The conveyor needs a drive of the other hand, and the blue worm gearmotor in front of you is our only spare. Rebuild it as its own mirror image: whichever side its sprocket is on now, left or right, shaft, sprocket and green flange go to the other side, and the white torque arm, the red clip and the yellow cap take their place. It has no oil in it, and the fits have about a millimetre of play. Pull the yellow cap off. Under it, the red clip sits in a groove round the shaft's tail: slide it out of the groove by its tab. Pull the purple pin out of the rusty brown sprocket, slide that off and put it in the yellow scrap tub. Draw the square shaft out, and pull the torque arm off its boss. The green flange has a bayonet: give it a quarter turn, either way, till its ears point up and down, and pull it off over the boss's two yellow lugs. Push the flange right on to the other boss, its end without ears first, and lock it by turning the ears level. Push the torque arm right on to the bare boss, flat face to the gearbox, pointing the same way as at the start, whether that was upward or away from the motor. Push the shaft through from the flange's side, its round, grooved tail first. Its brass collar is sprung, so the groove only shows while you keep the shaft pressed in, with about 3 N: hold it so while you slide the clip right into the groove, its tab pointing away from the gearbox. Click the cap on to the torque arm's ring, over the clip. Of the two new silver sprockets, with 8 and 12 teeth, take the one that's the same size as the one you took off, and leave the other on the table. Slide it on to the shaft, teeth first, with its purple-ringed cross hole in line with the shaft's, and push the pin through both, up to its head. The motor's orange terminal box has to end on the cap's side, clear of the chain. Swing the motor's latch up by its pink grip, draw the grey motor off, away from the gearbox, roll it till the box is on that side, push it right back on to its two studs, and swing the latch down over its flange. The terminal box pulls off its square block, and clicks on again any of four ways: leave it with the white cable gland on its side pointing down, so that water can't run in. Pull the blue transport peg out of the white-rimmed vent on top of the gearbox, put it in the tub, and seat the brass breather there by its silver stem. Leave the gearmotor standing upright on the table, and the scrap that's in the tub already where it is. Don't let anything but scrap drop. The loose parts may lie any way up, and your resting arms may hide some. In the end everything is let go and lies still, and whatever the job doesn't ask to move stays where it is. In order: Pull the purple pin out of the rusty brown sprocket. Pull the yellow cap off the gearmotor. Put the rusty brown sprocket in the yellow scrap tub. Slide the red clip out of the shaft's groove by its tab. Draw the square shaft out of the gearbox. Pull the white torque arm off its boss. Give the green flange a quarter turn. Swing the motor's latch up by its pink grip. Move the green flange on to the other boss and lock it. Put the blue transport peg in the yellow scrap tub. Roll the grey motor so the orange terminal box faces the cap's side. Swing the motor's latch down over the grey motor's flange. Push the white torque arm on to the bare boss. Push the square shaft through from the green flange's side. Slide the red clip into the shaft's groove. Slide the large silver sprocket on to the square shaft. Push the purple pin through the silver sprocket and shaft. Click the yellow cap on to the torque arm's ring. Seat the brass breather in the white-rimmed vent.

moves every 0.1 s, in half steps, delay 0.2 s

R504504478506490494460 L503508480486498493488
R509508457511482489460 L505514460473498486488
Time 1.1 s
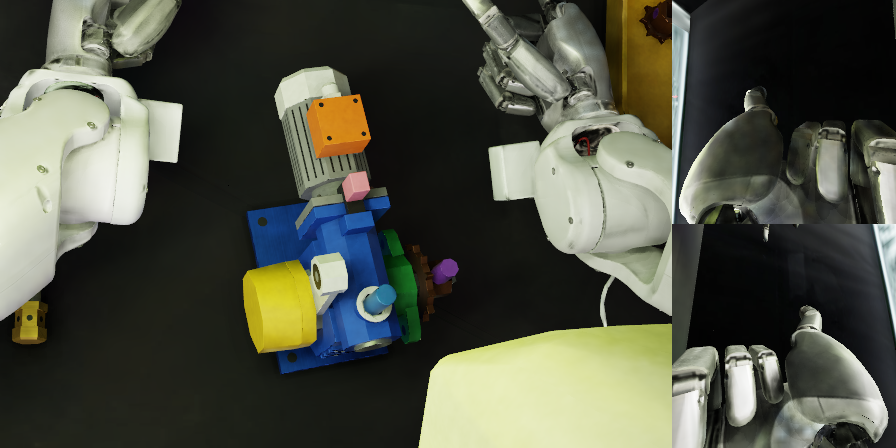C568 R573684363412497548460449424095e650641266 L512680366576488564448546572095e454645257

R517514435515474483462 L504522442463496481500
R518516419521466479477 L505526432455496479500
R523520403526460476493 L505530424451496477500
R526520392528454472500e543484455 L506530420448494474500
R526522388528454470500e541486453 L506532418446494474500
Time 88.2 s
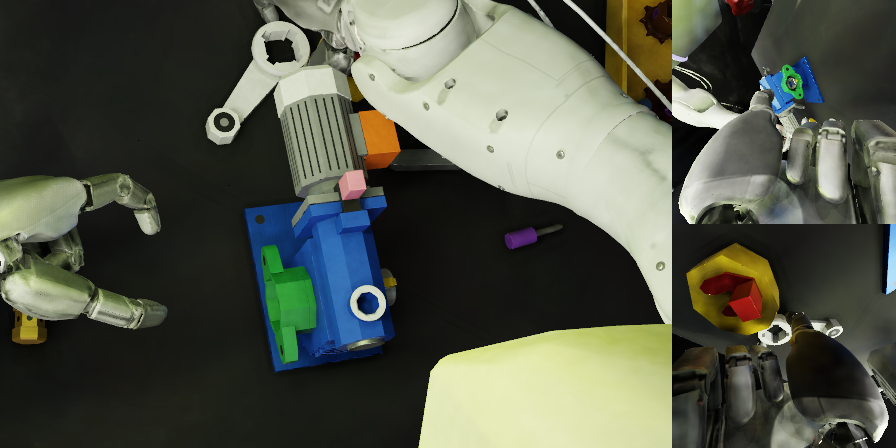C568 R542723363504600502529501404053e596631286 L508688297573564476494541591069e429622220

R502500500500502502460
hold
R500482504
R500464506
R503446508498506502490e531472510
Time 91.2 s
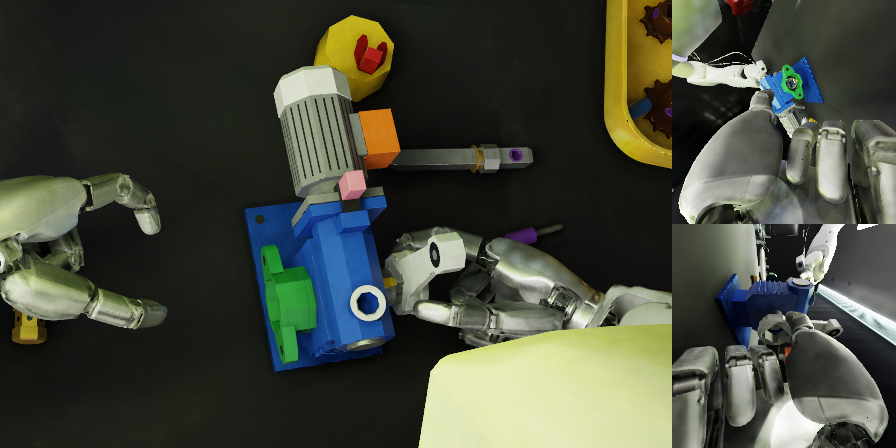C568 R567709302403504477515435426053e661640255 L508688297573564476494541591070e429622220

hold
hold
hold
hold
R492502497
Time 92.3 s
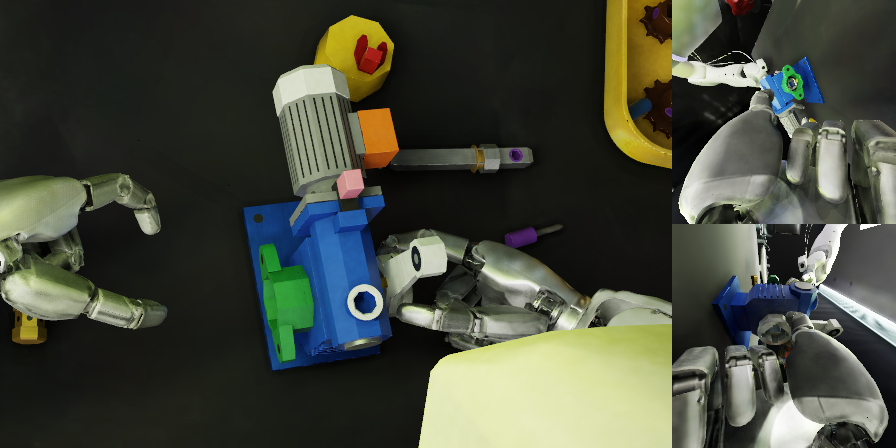C568 R563709301403505478514435425053e660641256 L508688297573564476494541591070e429622220

hold
hold
hold
R500500500500500500525
R500500500500500500525
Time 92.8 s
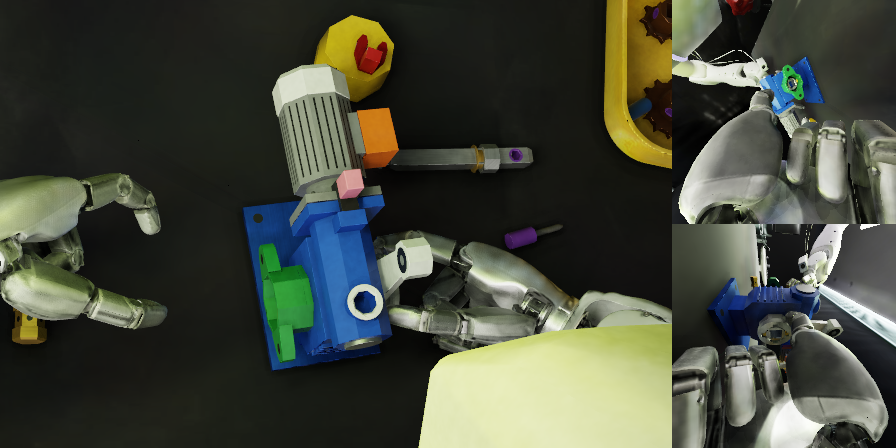C568 R561709300403505478514435425053e660642255 L508688297573564476494541591070e429622220

R500500500500500500519
hold
hold
hold
hold
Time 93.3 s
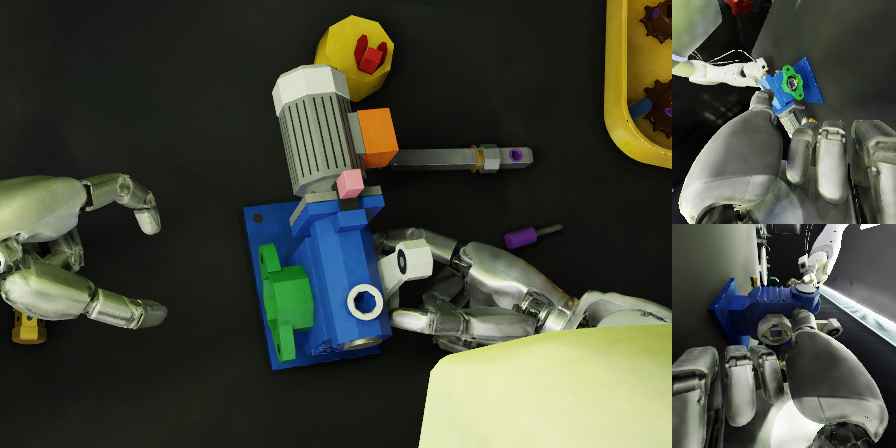C568 R561709300403505478514435425071e660642255 L508688297573564476494541591070e429622220

R515492509
R531484518
R538486529504500494500
R538488537507496486500
R527498540516488467500
R519506541525484452500
R515508543528484448500
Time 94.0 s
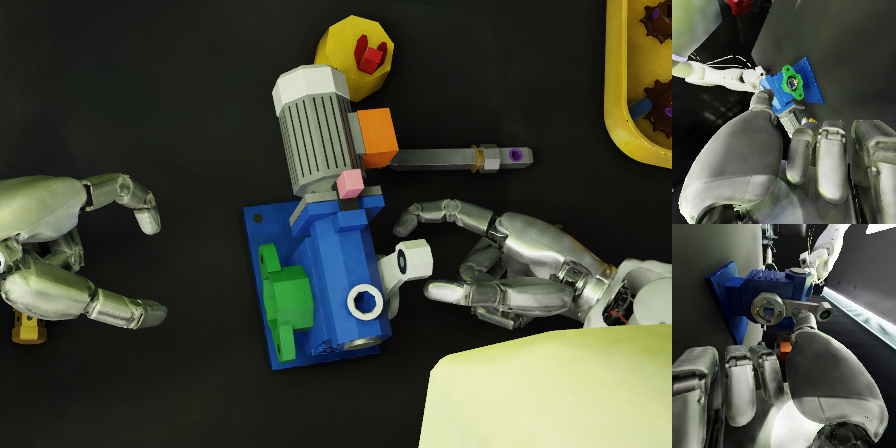C568 R569706307404515475510438422071e662637255 L508688297573564476494541591070e429622220

R513510545528482448500
R511510545528482448500
R511512543528482448500
R511510545530482448500
R509510545528482448500
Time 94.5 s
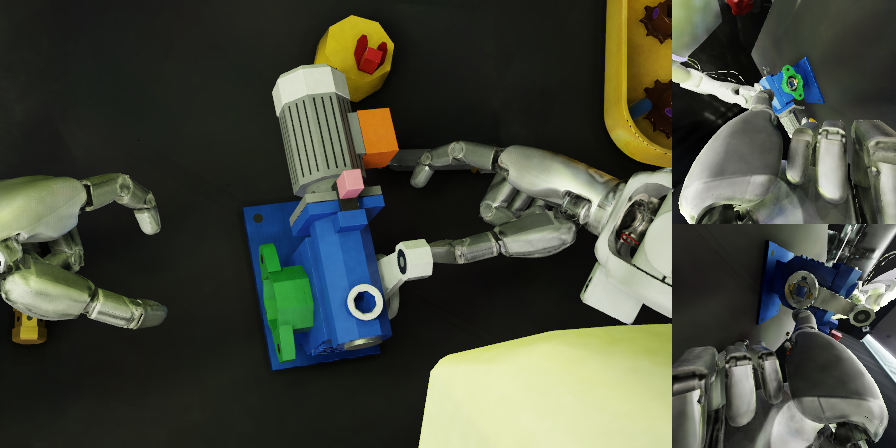C568 R573710319430566472498459409071e660628262 L508688297573564476494541591070e429622220

R509512543528482448500
R509512543528482448500
R509510543528482448500
R509510543528482448500
R508510535523486457500
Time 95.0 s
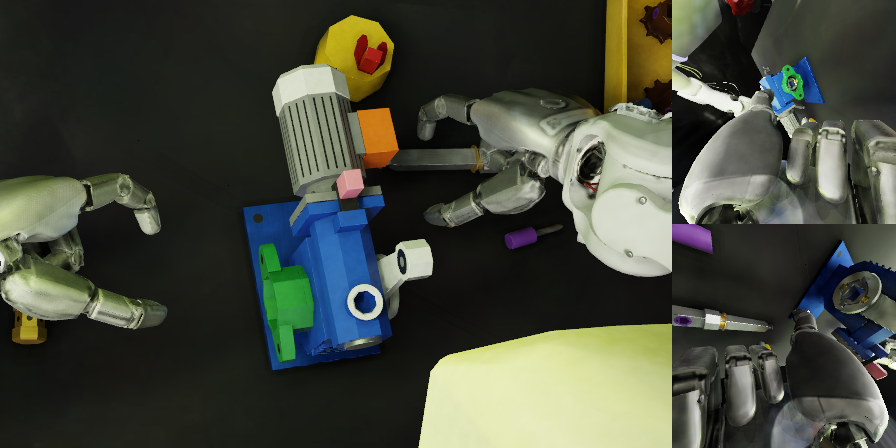C568 R576713331476596486500486401072e651622272 L508688297573564476494541591070e429622220

R506508528518488465500
R503504514509492481500
hold
hold
hold
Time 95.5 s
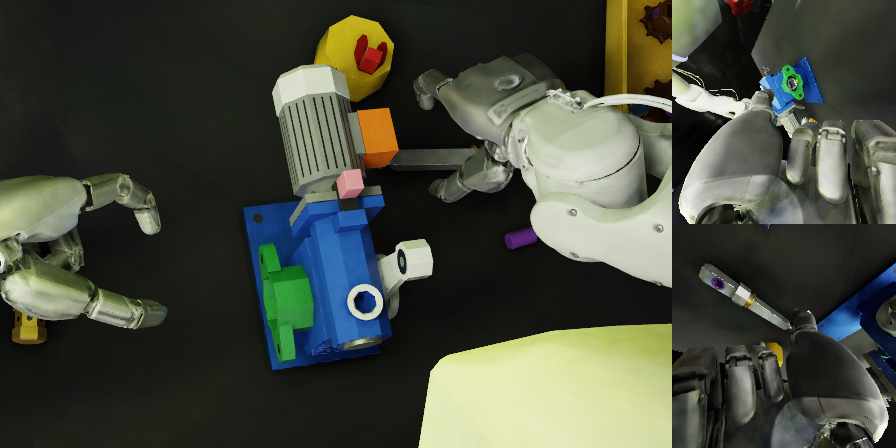C568 R578715339507600502509501400072e642620279 L508688297573564476494541591070e429622220

R502500500500500500460
R502500500500500500460
R500500500500500500485
hold
hold
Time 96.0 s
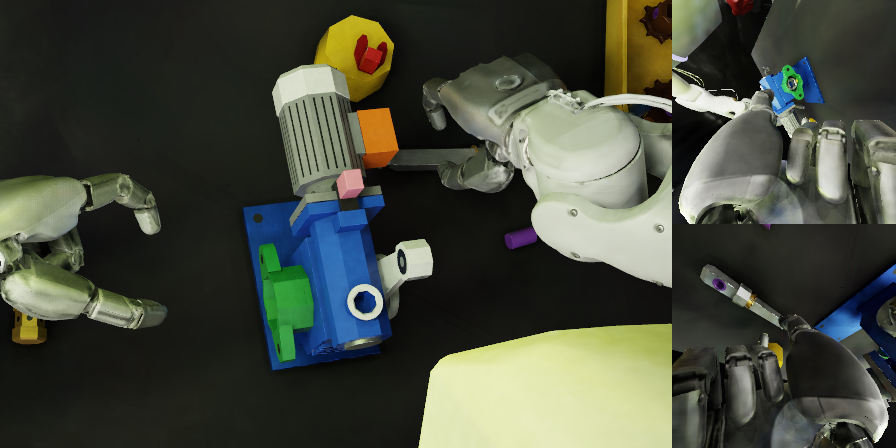C568 R578715339507600502509501400031e642620279 L508688297573564476494541591070e429622220

hold
R506512500
R512522501
R516528501
R518530501
R516528499
R514524501
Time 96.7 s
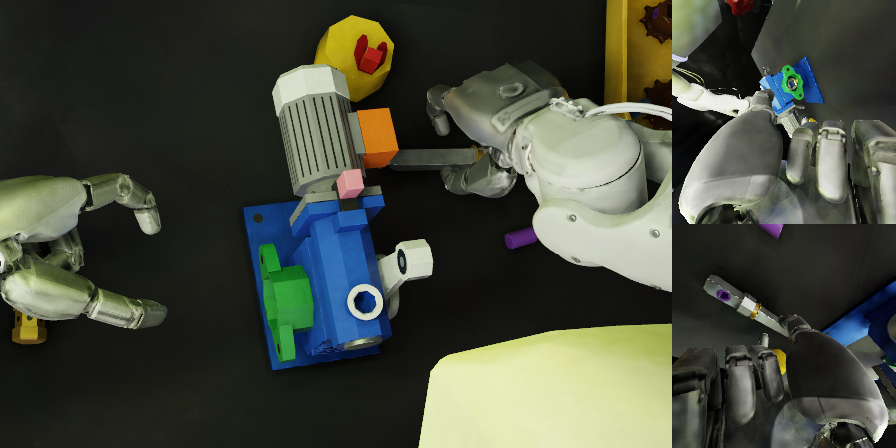C568 R581720339507600502509501400031e642622279 L508688297573564476494541591070e429622220

R506512500
hold
hold
hold
hold
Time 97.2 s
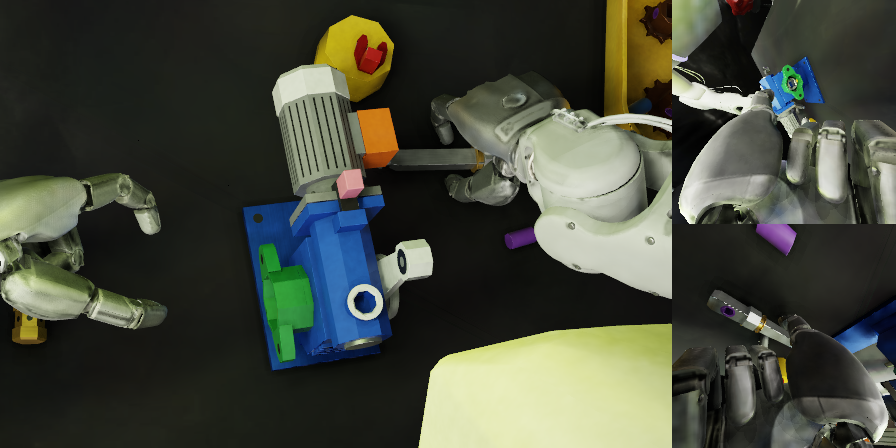C568 R583724339507600501509501400031e642624278 L508688297573564476494541591070e429622220

R500500502500500502469 L508490507503494488460
R500500502500500500469 L517480515504490474460
R500500500504502500490 L527472522505486460486
R500500500510502501490 L534466528507482452500
R502502500506502500490 L536464531508482448500
L536460531506480444500
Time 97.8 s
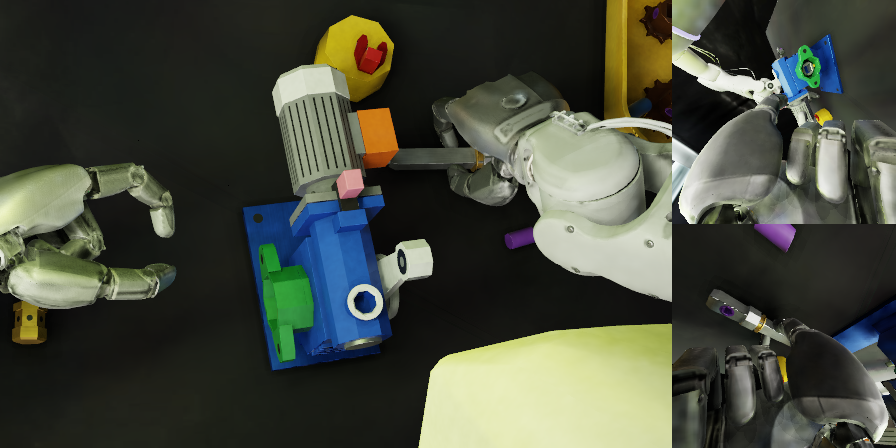C568 R583724339507600504509503400013e642624278 L513682301588546485495538592029e429624221

R500482500 L538460531506480444500
R500462500 L540460531508480444500
R500448502499502508490 L540460531508480444500
R500444500499502516490 L540460533508480444500
R500440498496506534490 L538462531508482448500
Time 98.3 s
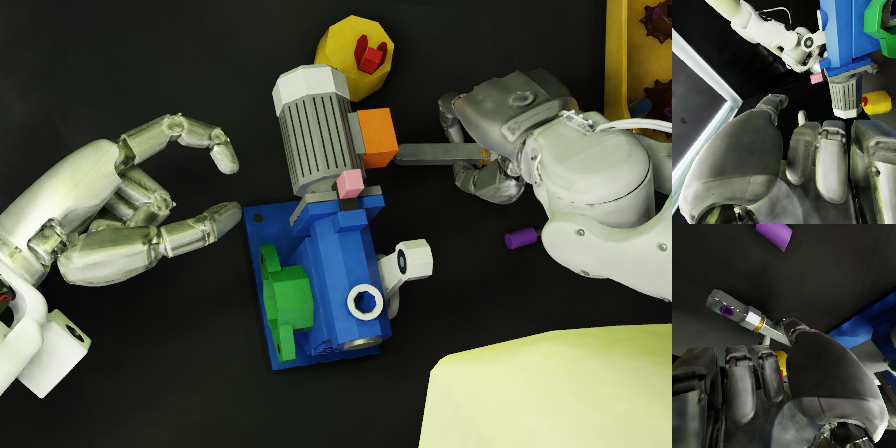C568 R583719339506600505508504400013e645622277 L522671310600494506497534594029e433636227

R496436494492508552490 L536464529507482450500
R490430493492508560490 L530470524505486458500
R485426491492510562490 L527476518504490466500e555578484
R477426488490510561490 L513490509501494482500e538554475
R471426488490510561490 L504502500
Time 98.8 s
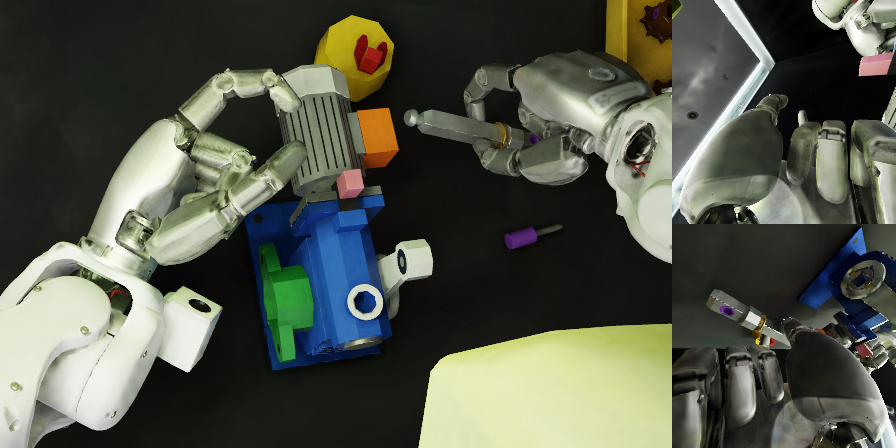C568 R580701337464593499502499400013e658619267 L530662317585451519495529596029e444654231

R465422488490510561490
R459422485490510561490
R453422483490510561490 Le514522477
R449422482488510561490 Le518526469
R443420482488510559490
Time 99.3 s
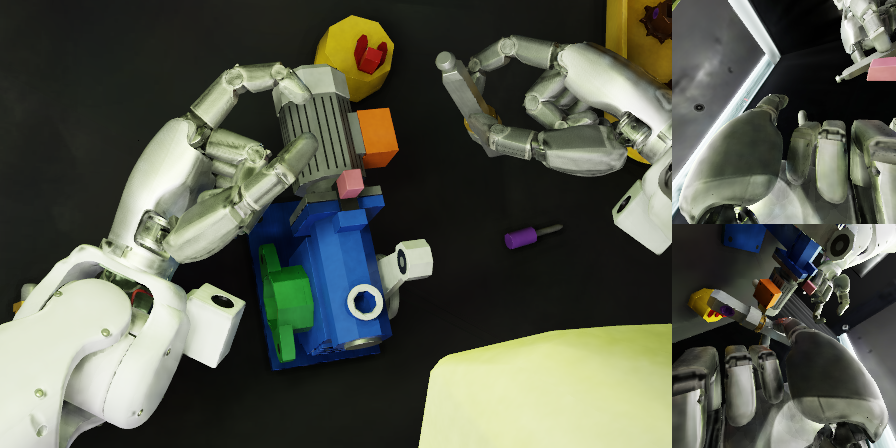C568 R571681333421561496497489401013e665621259 L531661318582447520495529596029e448660229

R441418480488512559490
R441418480488512559490
R441422480488510557490 Le522528467
R449434482489508549490 Le526530466
R457444487491508539490
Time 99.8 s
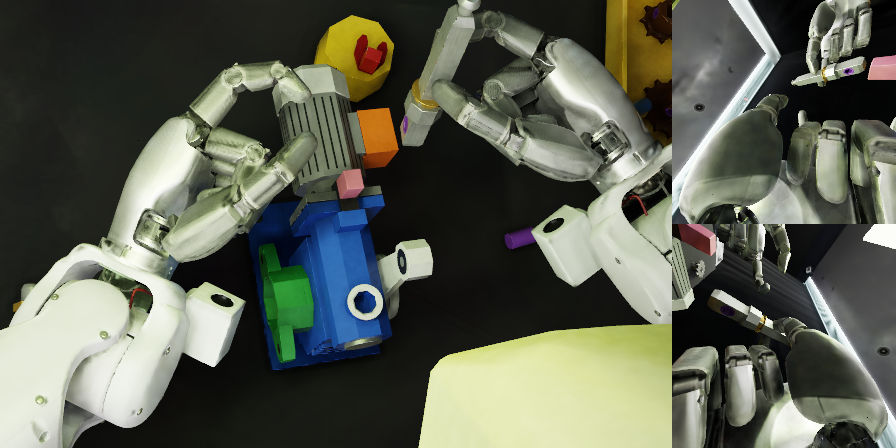C568 R556658328400506501497475403013e663629258 L531661318582447520495529596029e450663226

R469458490494506530490
R477470490494504522490
R490486497497504510490 Le520520477
Le517518479
hold
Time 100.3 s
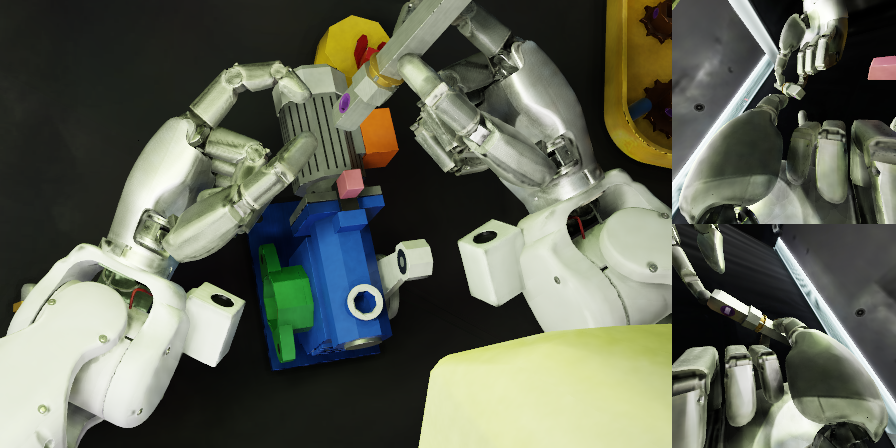C568 R545644325405471509501467406013e658637262 L531661318582447520495529596029e453666222

hold
hold
hold
hold
hold
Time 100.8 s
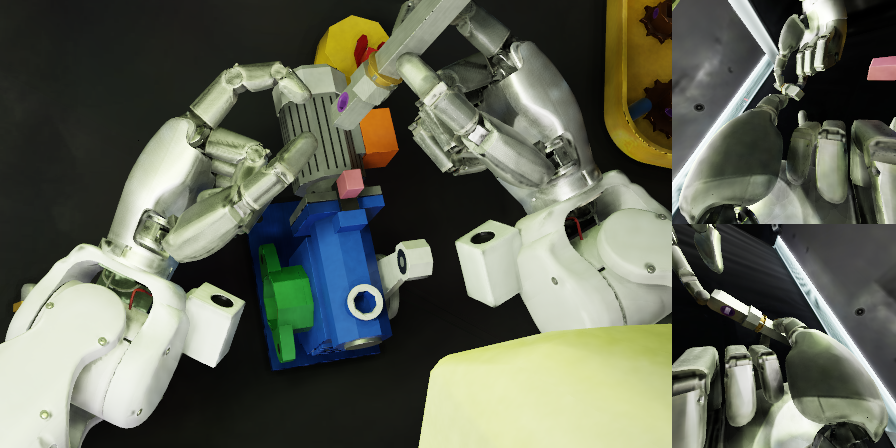C568 R545643325405471509501467406013e657638262 L531661318582447520495529596029e455668220

hold
hold
L510492503500500502500
L518484505500500504500
L522480508
L526482508e524518502
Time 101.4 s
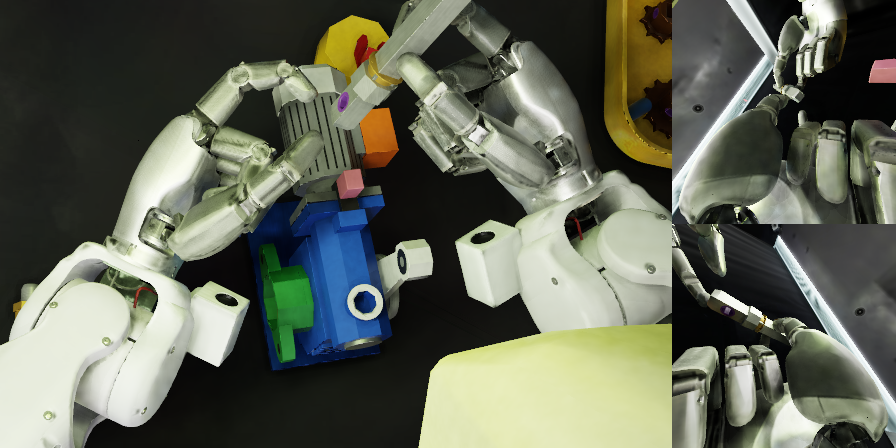C568 R545643325405471509501467406013e657638262 L533660318583448520495529596029e455669220

L526484508e526520498
L524486506
L512490503
hold
hold
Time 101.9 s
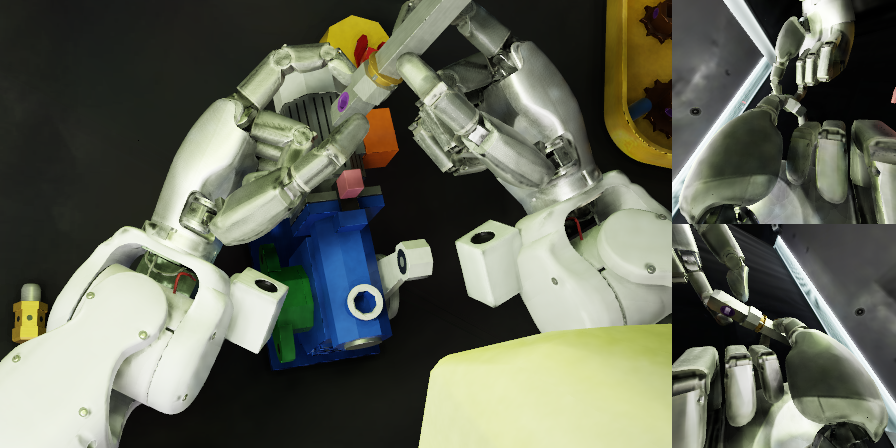C568 R545643325405471509501467406013e657638262 L539656320583448520495529596029e459671221

hold
hold
L500500502500500500470
L500500502500500500470
L500500500500500500489
L500500500500500500489
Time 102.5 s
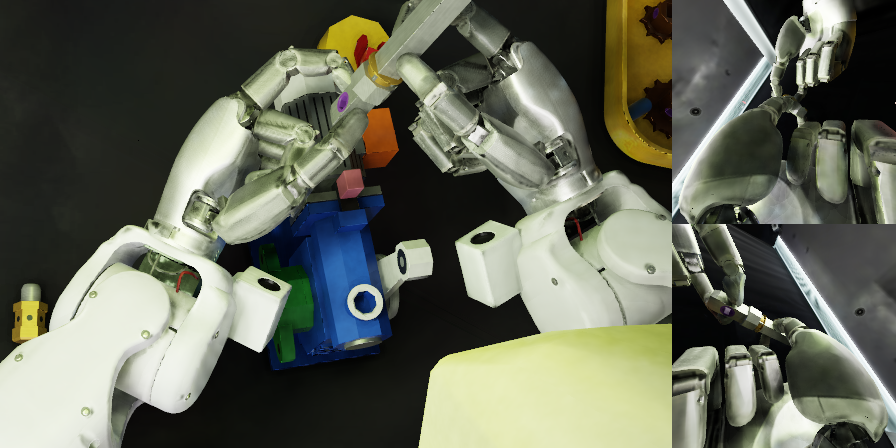C568 R545643325405471509501467406013e657638262 L539656320583448520495529596014e460671221

L500500500500500500489
L500500500496498500490
L500500500494496502490
hold
hold
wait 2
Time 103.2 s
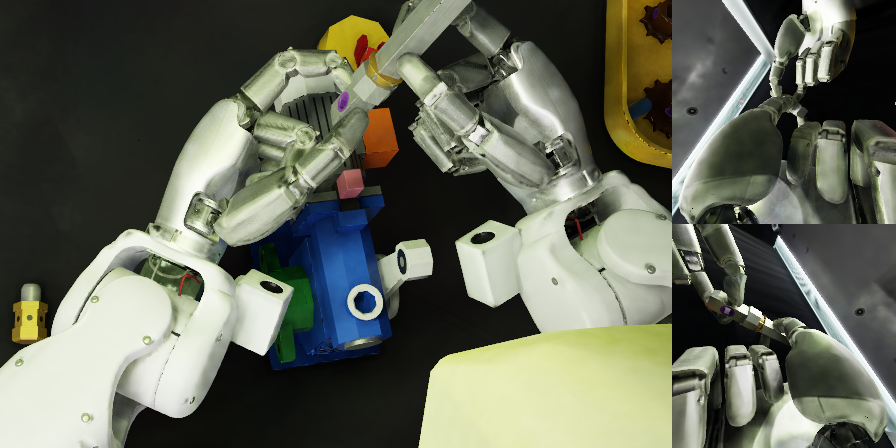C568 R545643325405471509501467406013e657638262 L539656320583449523493531595014e459671221

R500500500500500500521
R500500500500500500521
R500500500500500500513
hold
hold
hold
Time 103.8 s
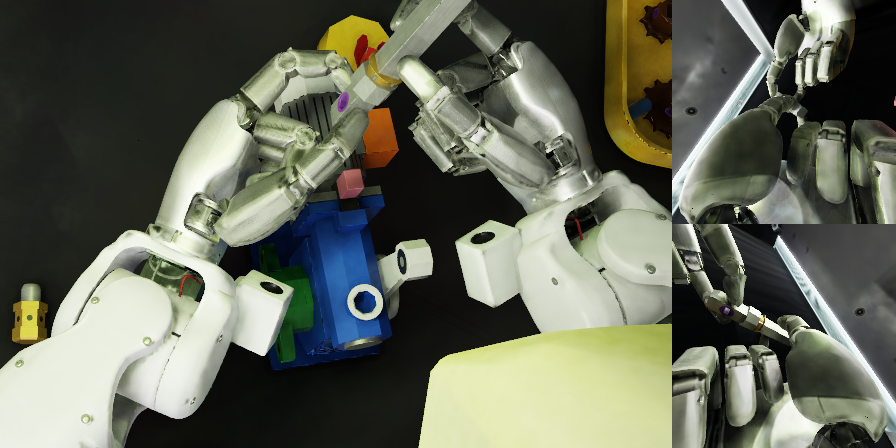C568 R545643325405471509501467406028e658637261 L539656320583450523493532595014e459671221

hold
R518506497
R538512495
R550520497502498496500
R554524500507498492500
R535526510524492476500e515494481 L490512493497498508490
R513528517539486459500e504492498 L481522487497498516490
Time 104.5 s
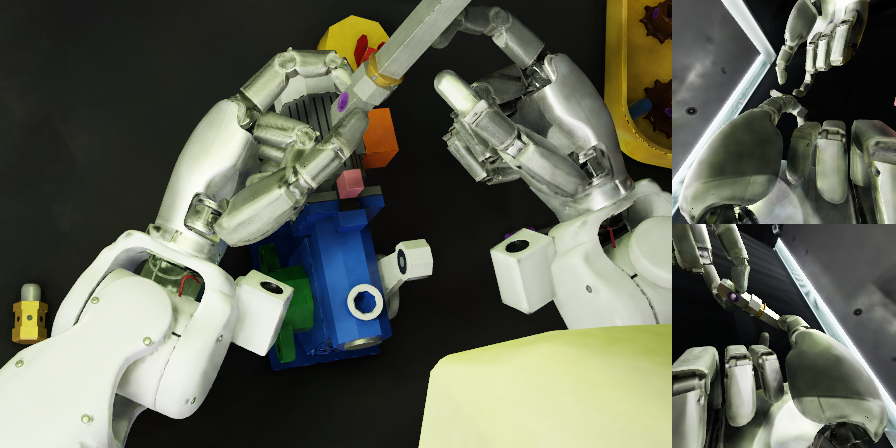C568 R552646324404472508501468405028e661636258 L539656320583450523493532595014e459671221

R507532521541484455500 L463536477498498526490
R504532524541482453500 L450546468498498534490e444454464
R502536524539482451500 L431558459497500544490
R500538524539482451500 L415564452498500552490
R500542528539482453500 L411566450500502554490
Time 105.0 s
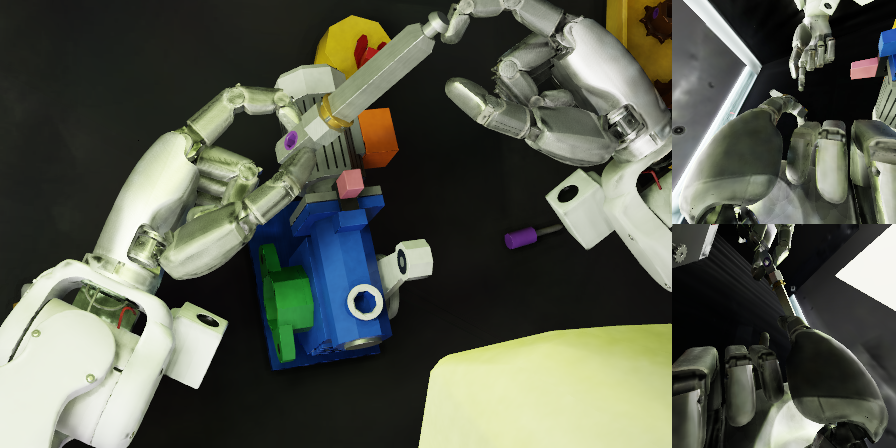C568 R557655329401512490510503401028e662631259 L530664314592471525484531594014e448661215

R502544528539480451500 L409568448500504556490
R502546528538478448500 L416574446502506558490
R500548528536478450500 L422580446506508559490
R500550528536478450500 L439588452508510559490
R500550530536478450500 L457592455510510559490
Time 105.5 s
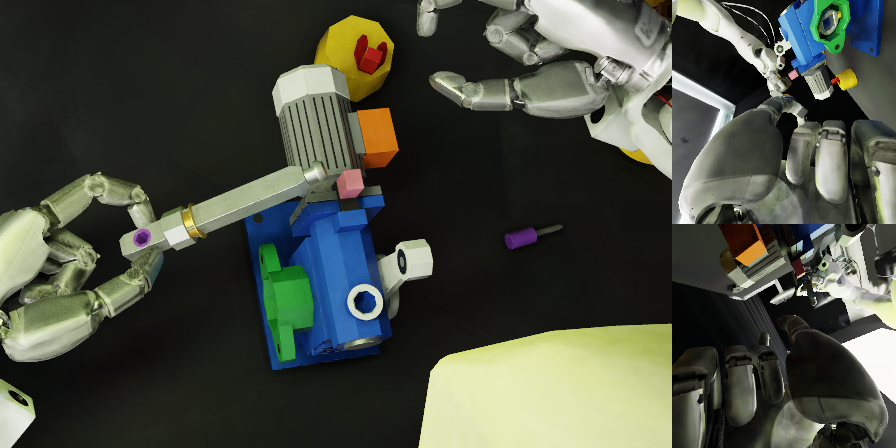C568 R558668337422561487537528411028e656625268 L507683300595521523474518595014e431635209

R500552530536476450500 L480582465511508549490
R500554530536474450500 L498572476509506539490
R500552530534472450500 L517542491506504522490
R498552530534472450500 L530516502501502508490
R498554530535470452500 L518504503
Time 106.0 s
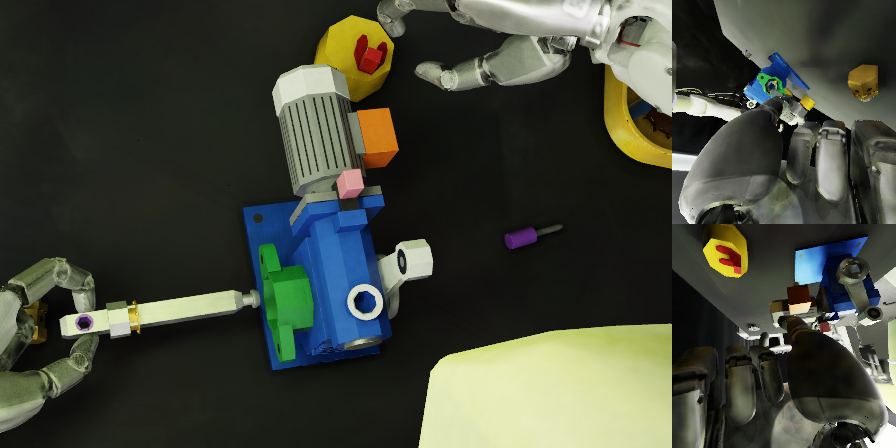C568 R559683345462592501570529435028e645619277 L501705290578560519477498597014e430630210

R498554532535470452500 L504500500
R498550530531470456500
R498544528529470460500
R499534520522478469500
R497524516517484479500
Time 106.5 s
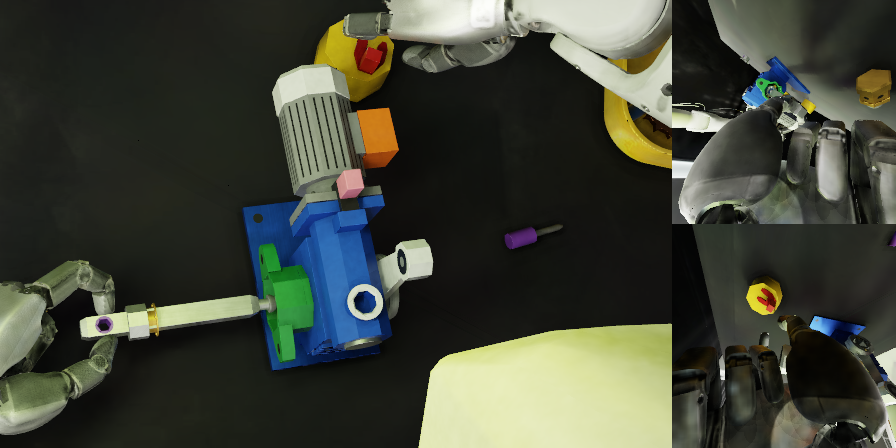C568 R559697354502596527593508465028e630615285 L504706290577561519478497598014e431633209

R497512508509492489500
Re490490503
Re494490502
hold
hold
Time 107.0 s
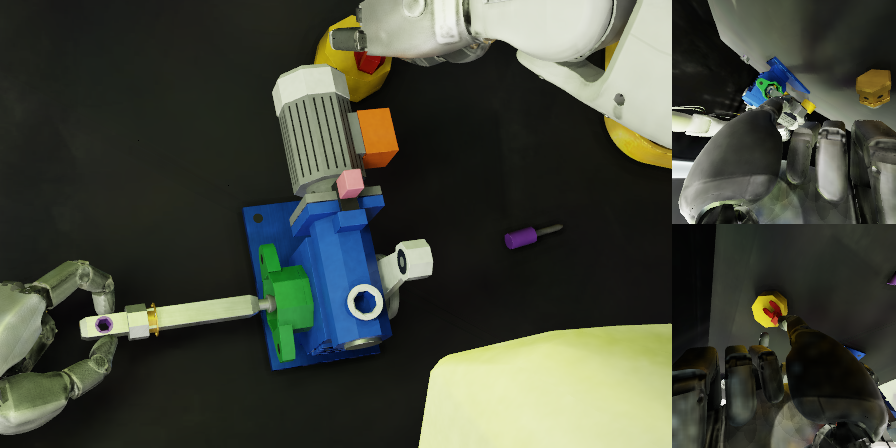C568 R559702356512592537597498475028e623614287 L504706290577561519478497598014e431633209

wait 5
R500512500 L506502500498498500490
R500524500 L510502501496498498490
R500534498 L516500501
R500536500 L518500503
R502534500 L520500503
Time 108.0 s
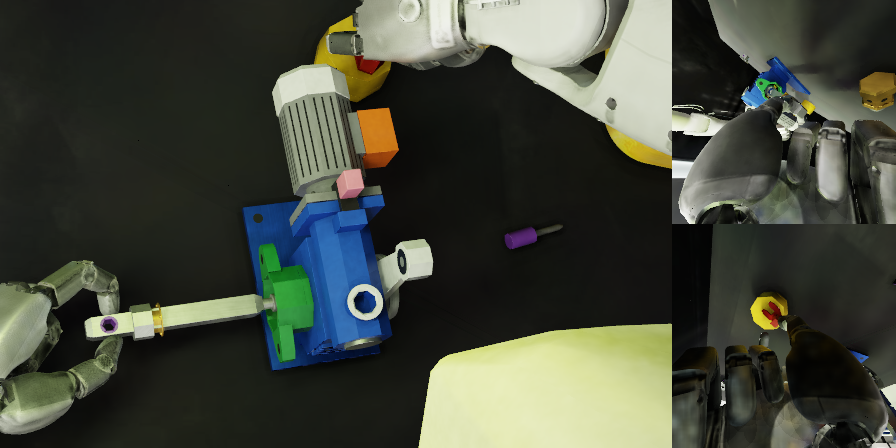C568 R559705356512592537597498474028e621616287 L506706291577561519477499597014e431634209

R500530498e482506503 L520500505
R500516498e486496503 L520500505
L518498503
L522498504
L528500506
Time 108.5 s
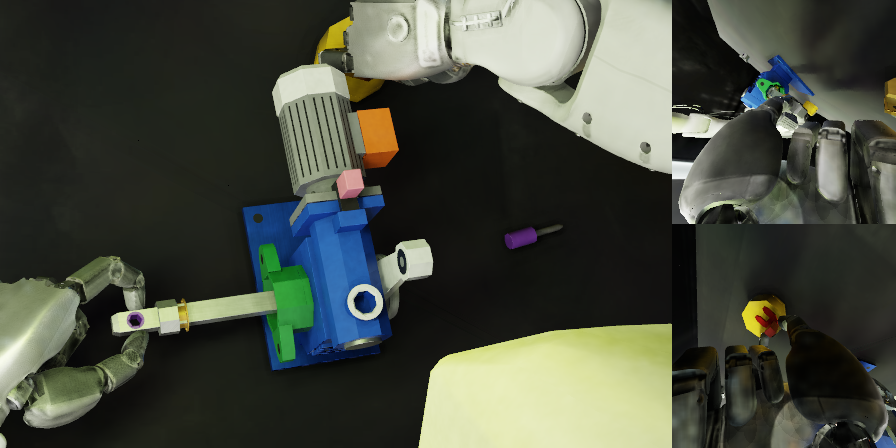C568 R559712356512592537597498475028e618619288 L510706292577561519477499597014e433638209

L530500506
L528500506
L528500506
L530500506
L530500506
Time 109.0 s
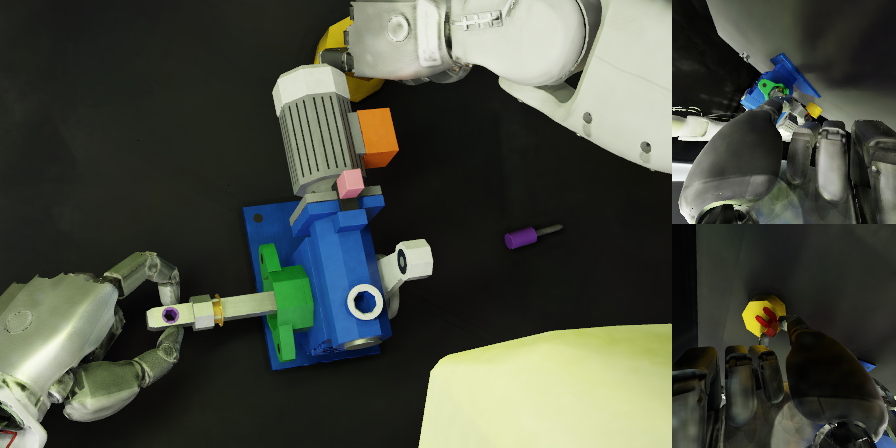C568 R559712356512592537597498475028e618619288 L518706293577561519477499597014e435644209

L530498506
L530498506
L530500506
L530500504
L530500504
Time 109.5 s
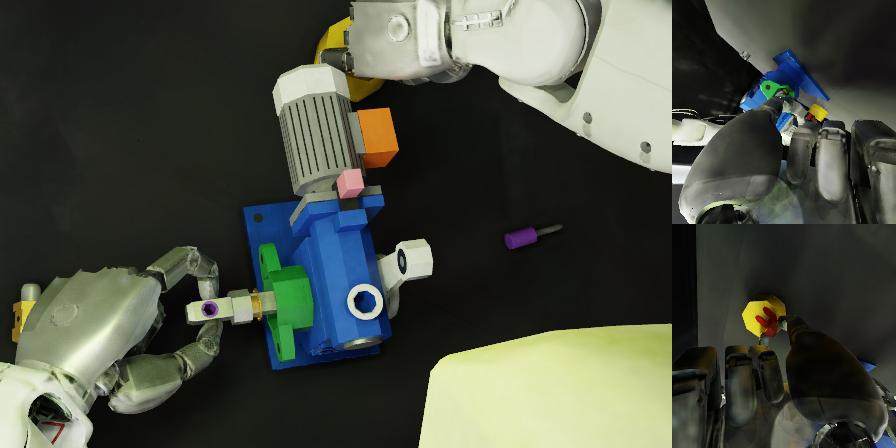C568 R559712356512592537597498475028e618618288 L525706295577561519477499597014e438650210

L518500503
Re494492502 L504498500
Re494492502 L500500500
hold
hold
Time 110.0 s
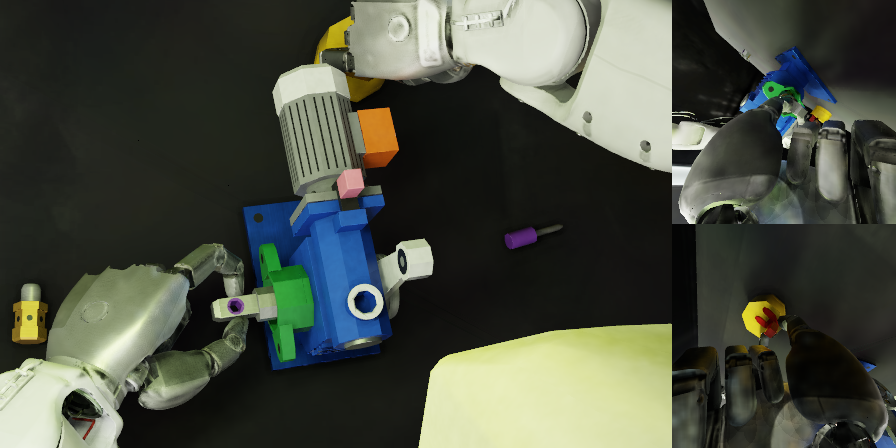C568 R559712356512592537597498475028e618618288 L530706296577561519477499597014e440653210

hold
hold
hold
hold
R498500502500502500470 L502498500
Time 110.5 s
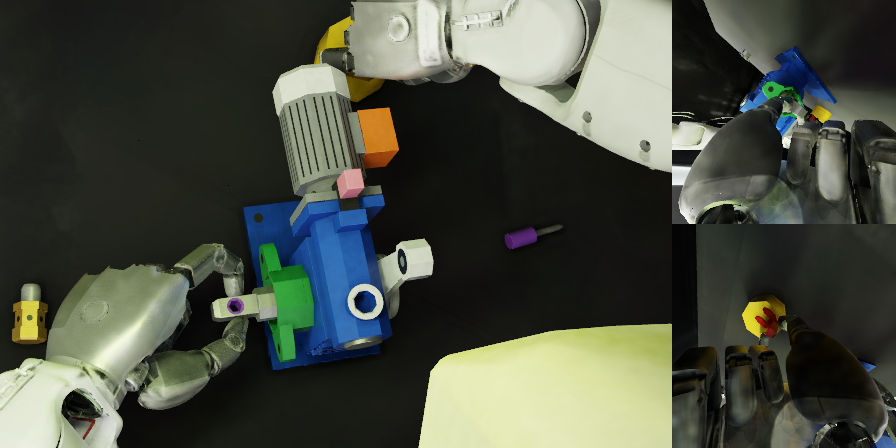C568 R559712356512592537597498475028e617618288 L530706296577561519477499597014e440653210

R498500502500504500470
R500500500502504504493 L502498500
R500500500503502508493 L504498500
R500500502502500506493
hold
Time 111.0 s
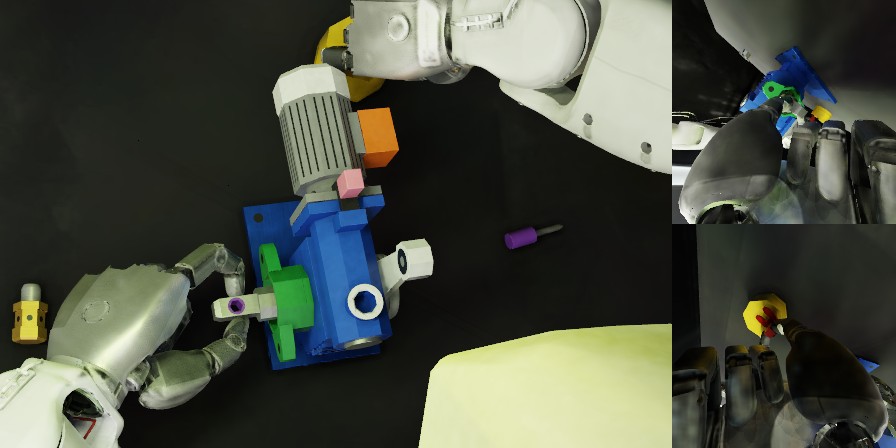C568 R559712356511592538596499473010e618618288 L530706296577561519477499597014e441653210

R500482500 L504498500
R500462500 L504498500
R506454496494506506493 L504500500
R511454489487512511493
R520462477476524522493 L504500500
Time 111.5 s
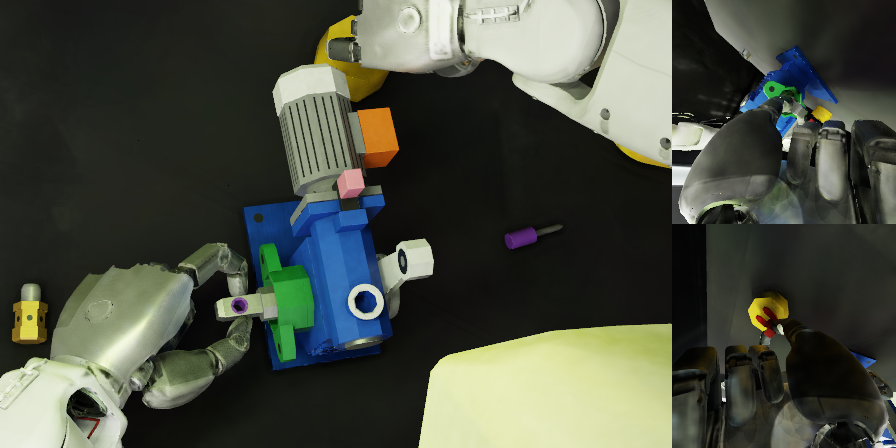C568 R559707356508593537596503473010e621615287 L531706296577561519477499597014e441654211

R527470464466532534493
R531480458461534537493 L502500500
R527484454459536537493 L504500500
R526488448459534535493e562508470
R524492446459534535493 L502500502
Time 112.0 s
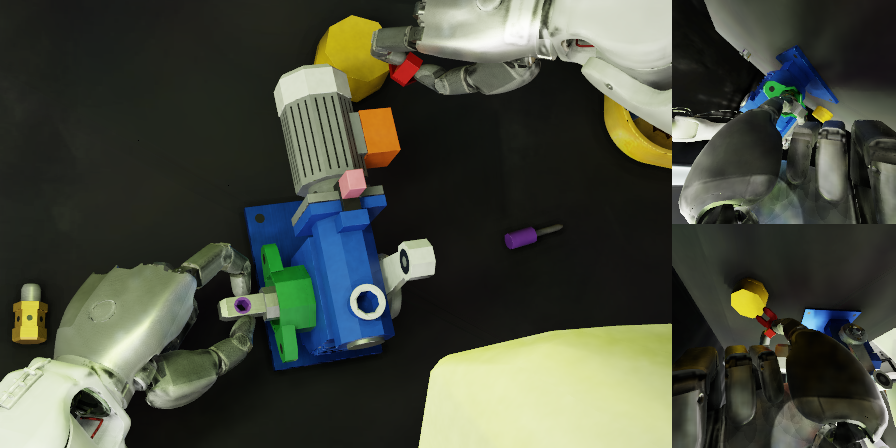C568 R564698347487599510583517447010e636614282 L531706296577561519477499597014e441654211

R522496443457534535493 L504500502
R520498441457532537493
R516498439457532537493
R512500439457534535493 L502500500
R508500440456534533493
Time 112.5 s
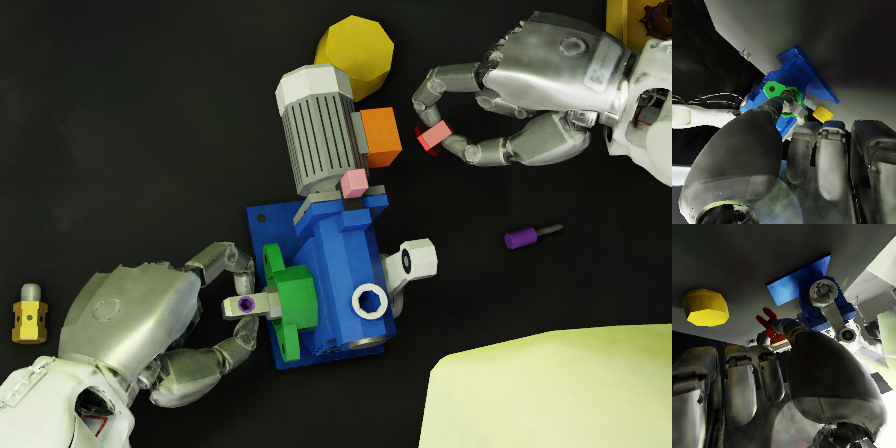C568 R569695331451585481555514418010e652619272 L532706296577561519477499597014e441655211

R508498440456532533493
R504496442456532533493
R500496442456534533493
R493502451464528528493
R489506461470522522493
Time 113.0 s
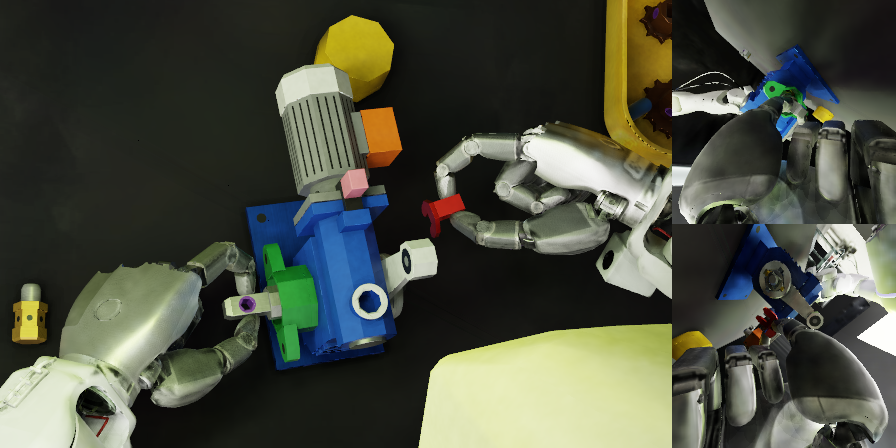C568 R571694316422557472528491404010e663624261 L532706296577561519477499597014e442655211

R478512472483510511493
R471522482
R481514491
R494504498
hold
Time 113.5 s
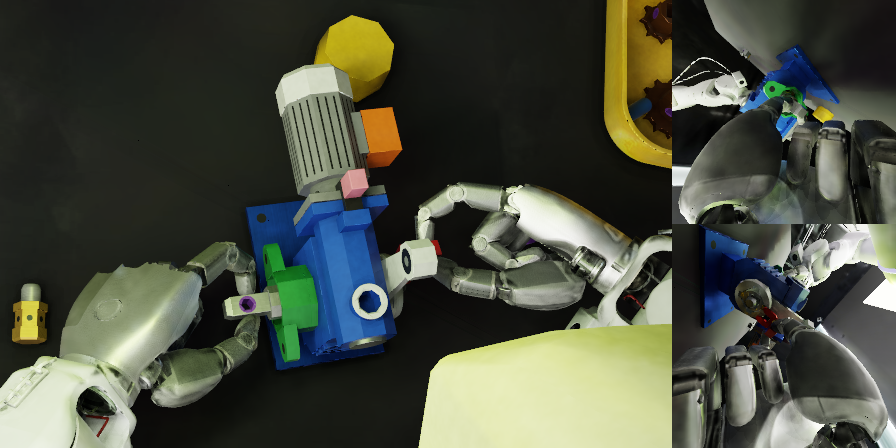C568 R566697307411537476515475405010e664629257 L532706296577561519477499597014e442655211

hold
R500506498496502500493
R502510498494502500493
R502512496
R500516494
R500518494
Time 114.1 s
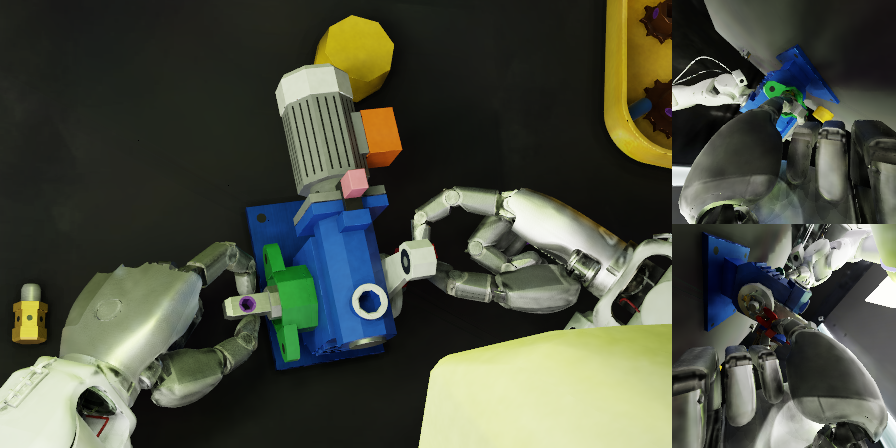C568 R566698306410537476514472405010e664629257 L532706296577561519477499597014e442655211

R500518494
R498518494
R500518496
R502514498
hold
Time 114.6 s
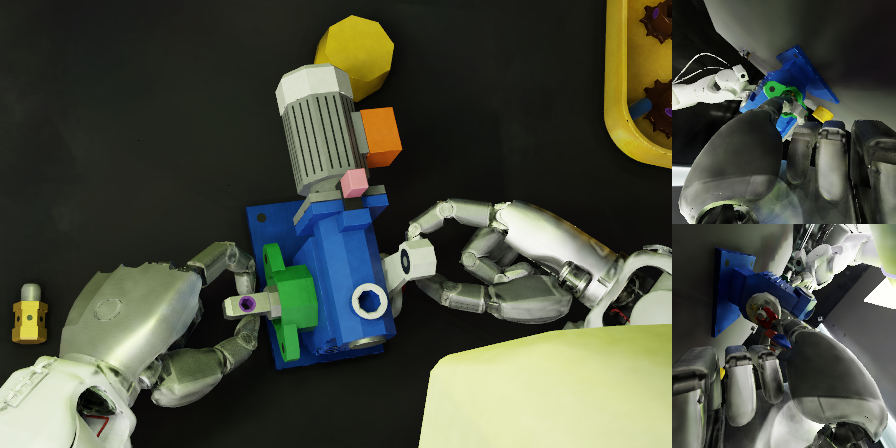C568 R566703305410537475515472405010e663631258 L532706296577561519477499597014e442655211

hold
hold
L502500500500500500520
L502500500500500500520
L500500500500500500512
hold
